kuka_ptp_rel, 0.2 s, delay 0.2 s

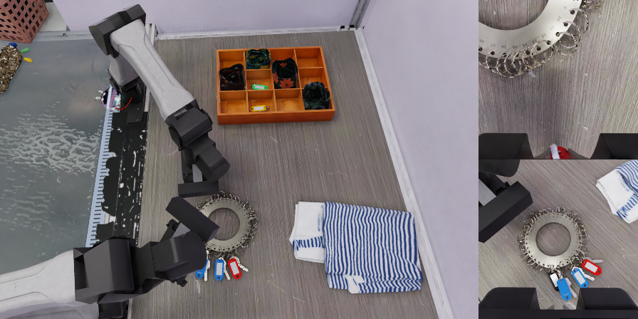R joints 11 56 51 -57 -20 -32, 191 -231 139, 37 42 -83, 74 -67 -1, 10. L joints -55 115 86 -63 1 32, 206 48 39, -4 1 -100, -100 -6 4, 18. Camera 291 -361 832, 3 45 -89, 100 -7 0

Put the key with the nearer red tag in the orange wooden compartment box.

R: GRIP(11.6)
L: PTP_REL {A1 1.89, A2 -1.88, A3 -1.02, A4 -0.64, A5 0.37, A6 -1.72}
L: GRIP(0.2)
